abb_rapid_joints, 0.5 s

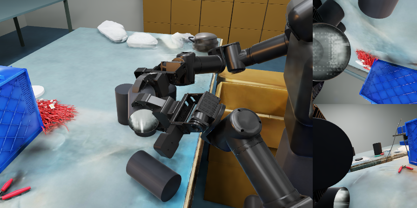R joints -60 -15 58 -80 -159 19 -27, 544 191 210, 27 94 -20, -24 -13 -96, 90. L joints -10 48 -2 -139 158 -36 52, 520 231 210, 82 -39 -41, 52 23 82, 94. Camera 294 863 663, 23 -82 -53, -96 -27 -1
T_ROB_R: MoveAbsJ [-60.2,-15.5,57.6,-79.6,-158.7,19.3,-26.6], vmax, fine, tool0;
T_ROB_R: g_MoveTo 89.8;
T_ROB_L: MoveAbsJ [-10.1,47.6,-2.3,-139.0,157.9,-35.6,52.3], vmax, fine, tool0;
T_ROB_L: g_MoveTo 94.3;

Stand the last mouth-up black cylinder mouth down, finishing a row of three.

T_ROB_R: MoveAbsJ [-60.9,-15.9,58.5,-79.8,-159.2,19.1,-25.9], vmax, fine, tool0;
T_ROB_R: g_MoveTo 75.2;
T_ROB_L: MoveAbsJ [-3.2,46.2,7.5,-141.9,158.7,-32.6,56.1], vmax, fine, tool0;
T_ROB_L: g_MoveTo 94.4;
